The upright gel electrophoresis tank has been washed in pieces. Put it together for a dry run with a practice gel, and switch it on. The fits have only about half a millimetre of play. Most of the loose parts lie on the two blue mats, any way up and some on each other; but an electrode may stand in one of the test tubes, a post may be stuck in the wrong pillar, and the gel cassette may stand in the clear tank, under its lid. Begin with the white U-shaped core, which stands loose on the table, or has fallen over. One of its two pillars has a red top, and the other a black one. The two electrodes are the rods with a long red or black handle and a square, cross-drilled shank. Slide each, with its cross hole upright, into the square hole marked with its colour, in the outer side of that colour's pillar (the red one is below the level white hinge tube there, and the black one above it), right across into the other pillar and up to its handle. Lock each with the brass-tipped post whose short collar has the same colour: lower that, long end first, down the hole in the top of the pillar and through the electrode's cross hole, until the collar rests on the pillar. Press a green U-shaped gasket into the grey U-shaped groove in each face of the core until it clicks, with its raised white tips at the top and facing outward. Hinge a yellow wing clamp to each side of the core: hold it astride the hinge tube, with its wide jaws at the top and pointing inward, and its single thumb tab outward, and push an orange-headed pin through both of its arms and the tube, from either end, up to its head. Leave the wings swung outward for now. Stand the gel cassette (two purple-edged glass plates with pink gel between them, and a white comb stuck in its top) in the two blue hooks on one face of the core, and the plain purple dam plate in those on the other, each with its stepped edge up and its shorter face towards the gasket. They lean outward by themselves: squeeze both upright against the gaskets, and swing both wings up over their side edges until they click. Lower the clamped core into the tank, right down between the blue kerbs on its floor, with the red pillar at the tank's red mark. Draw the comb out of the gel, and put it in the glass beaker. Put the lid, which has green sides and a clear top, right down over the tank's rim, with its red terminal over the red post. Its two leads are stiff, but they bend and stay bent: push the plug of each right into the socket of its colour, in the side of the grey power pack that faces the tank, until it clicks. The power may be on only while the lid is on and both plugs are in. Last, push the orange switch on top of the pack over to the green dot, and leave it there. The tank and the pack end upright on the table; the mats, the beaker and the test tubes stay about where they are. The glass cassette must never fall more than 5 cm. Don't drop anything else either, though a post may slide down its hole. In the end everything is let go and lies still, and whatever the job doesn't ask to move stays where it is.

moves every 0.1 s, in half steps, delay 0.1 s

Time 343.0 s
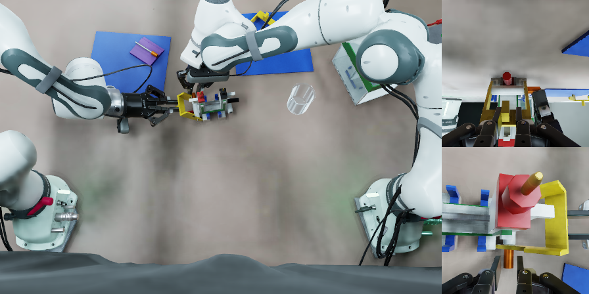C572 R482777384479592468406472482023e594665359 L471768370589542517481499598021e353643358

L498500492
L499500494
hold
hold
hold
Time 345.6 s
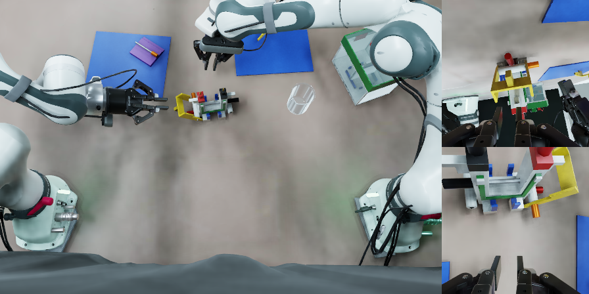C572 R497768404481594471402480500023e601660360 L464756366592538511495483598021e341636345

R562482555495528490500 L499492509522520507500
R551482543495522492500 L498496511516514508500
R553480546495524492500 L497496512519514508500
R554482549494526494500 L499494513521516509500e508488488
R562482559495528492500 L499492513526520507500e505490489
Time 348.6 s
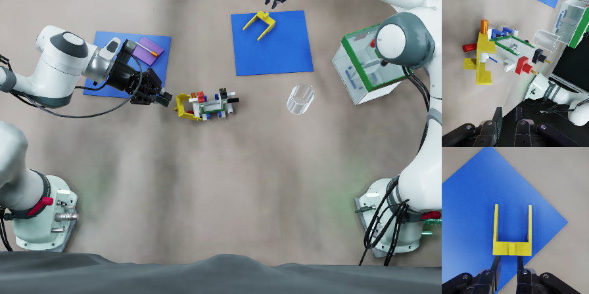C572 R547761460486597482424501564023e612668369 L467743363584544469552420528021e346628337

L532480532543538497500
L532482535543538497500
L533484538543538497500
R502502504 L532484540543538497500
R502502504 L526486541533526497500
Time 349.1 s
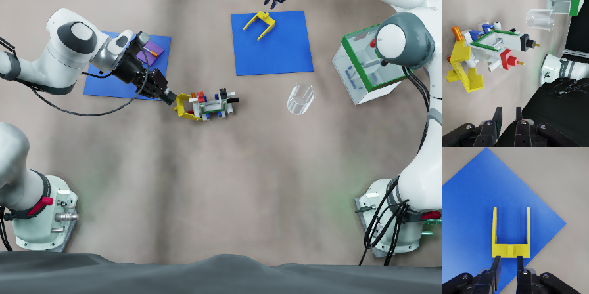C572 R546761460484597482425500566023e612668369 L471740363577550459552415495021e351626337

L526488541531524496500
L527490539531526496500
L525490538528524494500
L529486540529526495500
L531486541530528493500
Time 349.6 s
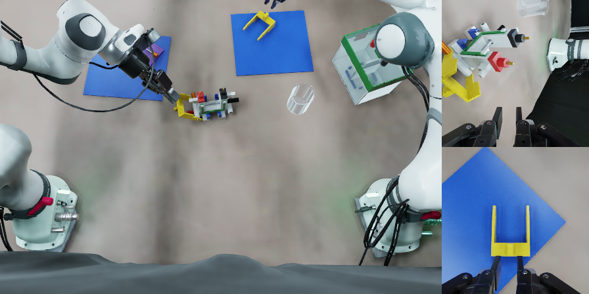C572 R547762461484597482425500566023e612668369 L473740363570554454547416473021e355626338

L529486540528524494500
L527486539522514495500
L521488537514506497500
L515490536511502498500
L512490536510500499500
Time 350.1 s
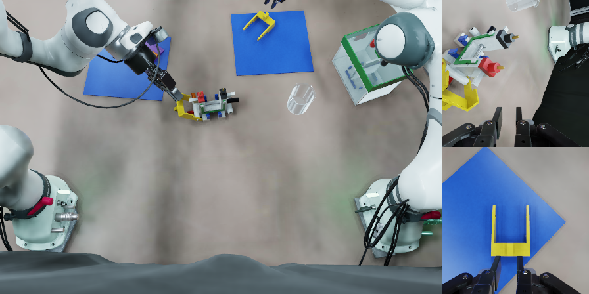C572 R547762461484597482425500566023e612668369 L475739364565557451541418460021e358626340

L514490538508500498500
L513490532507500500500
L510494521
L506498509
hold
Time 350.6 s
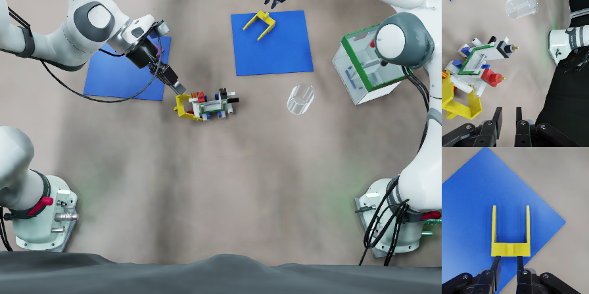C572 R547762461484597482425500566023e612668369 L477738368566559453540420456021e359626340

L498502496
L497502498
L497502498
hold
hold
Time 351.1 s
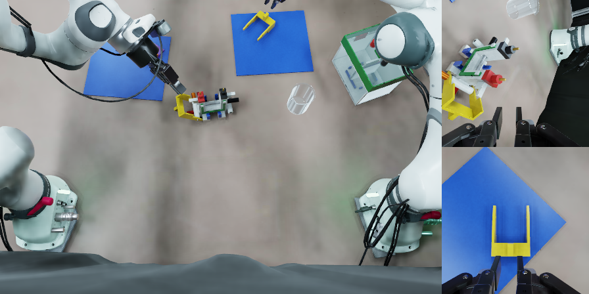C572 R547762461484597482425500566023e612668369 L477738369565560453541420455021e360626339

L500500496
L500500496
L500500496
hold
hold
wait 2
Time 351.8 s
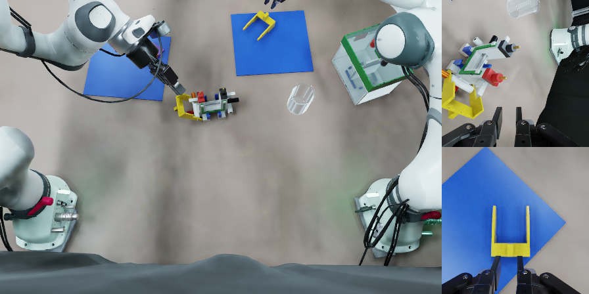C572 R546762461484597482425500566023e612668369 L477739368565560453541420456021e361626339

L509496501509510497500
L515496503518524495500
L521496504526536493500
L529494507532542492500
L532494509532546492500
L531494511533548490500
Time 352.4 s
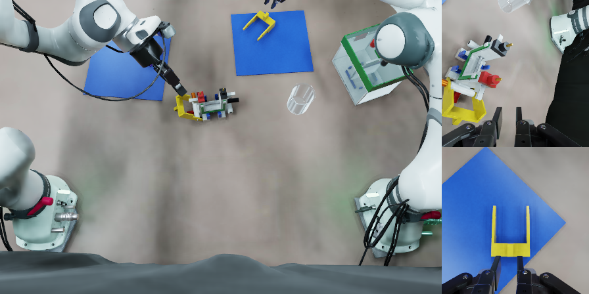C572 R546762461484597482425500566023e612668369 L478739368559564451531426441021e362626340

L531496511532548492500
L530498512530548491500
L530498512530548491500
L530500512528548490500
L531500511528548490500
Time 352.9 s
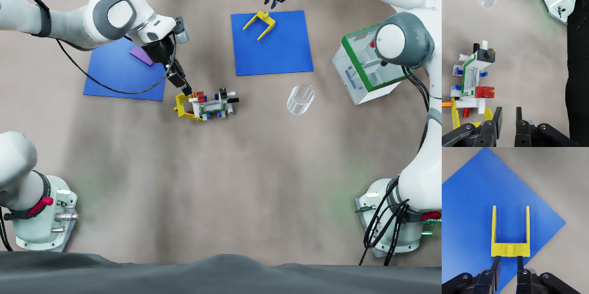C572 R546762461484597482425500566023e612668369 L482738368546573450509440421021e368627342

L531500511527548491500
L533502512525550490500
L533502512524550492500
L532502513524550492500
L532502513526550493500
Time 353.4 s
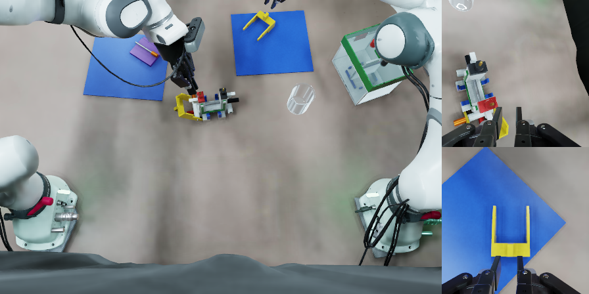C572 R546762461484597482425500566023e612668369 L486738369534581452482456412021e372628344

L532504513526550493500
L533504512526550493500
L533504512525550495500
L532506513525550495500
L533506515524550496500
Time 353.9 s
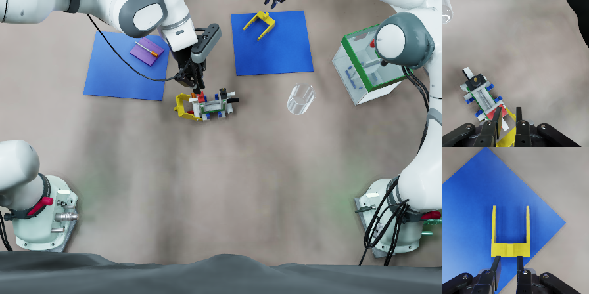C572 R546762461484597482425500566023e612668369 L490738369523588458454472416021e377629346

L533506515524550496500
L533506515525550497500
L533508515525550497500
L532508513525550497500
L532510513524550499500
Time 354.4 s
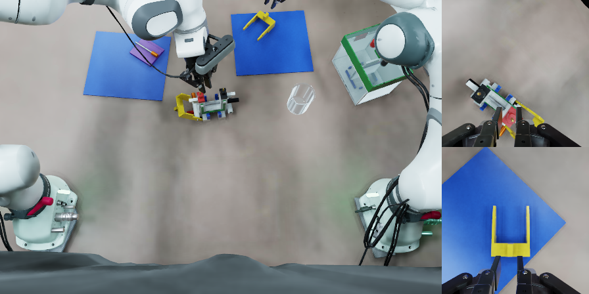C572 R546762461484597482425500566023e612668369 L494738370513594469430486430021e382630346

L531512515526550500500
L532512516526550500500
L533514515525550502500
L533516515525550502500
L535518516525550502500
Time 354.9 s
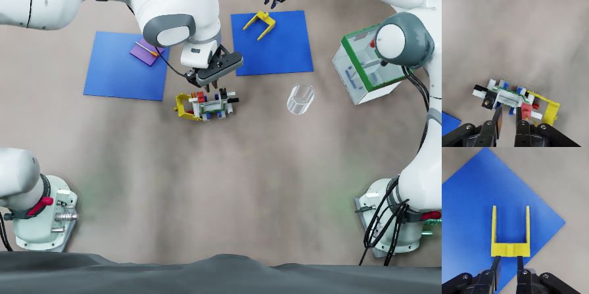C572 R546762461484597482425500566023e612668369 L498739371505598483412497452021e387631345

L535520516527550503500
L535522516519540503500
L535522513513528501500
L533522515509520501500
L531524515507516500500
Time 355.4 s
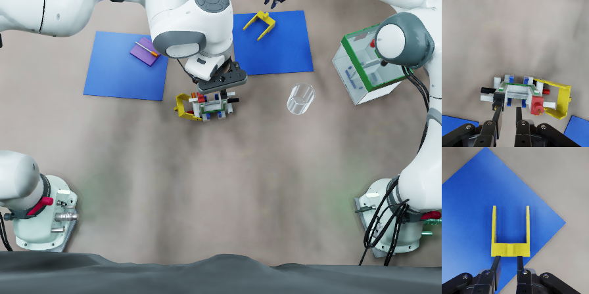C572 R546762461484597482425500566023e612668369 L502740372501600496403500474021e392631345

L531524515506516502500
L532524513506516502500
L528520511504512500500
L523518508503508499500
L518514509502506501500
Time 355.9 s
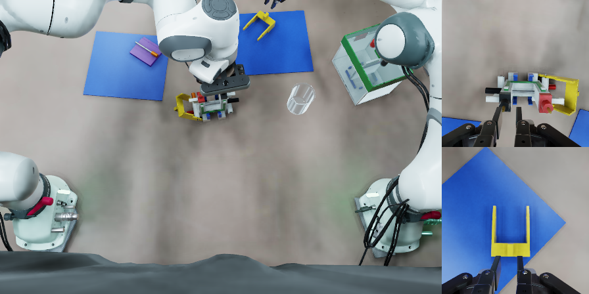C572 R546762461484597482425500566023e612668369 L504743373500600500402500481021e395633346

L515512510
L515512510
L516512508
L514510504
L511508502
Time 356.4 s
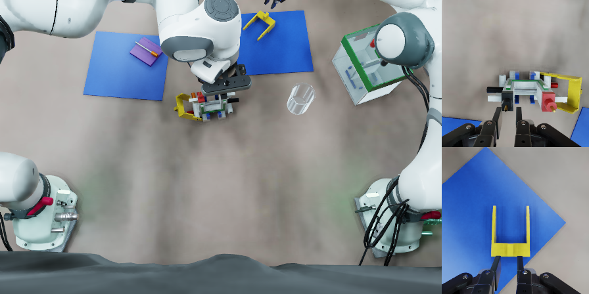C572 R546762461484597482425500566023e612668369 L506743374500600501402500482021e396634346

L506504502
hold
hold
L497496501
L496496500
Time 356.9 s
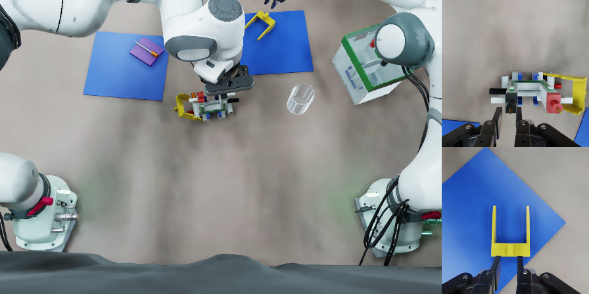C572 R546762461484597482425500566023e612668369 L507745374500600500401500483021e397636348

L496496500
L496496500
L496496500
L496498500
L496498500
L496498500
R498520496 L496516500500500500517
R495534492 L497532501500500500517
R494546491 L497544501500500500517
R492546495 L501546498
R491546499 L508546495
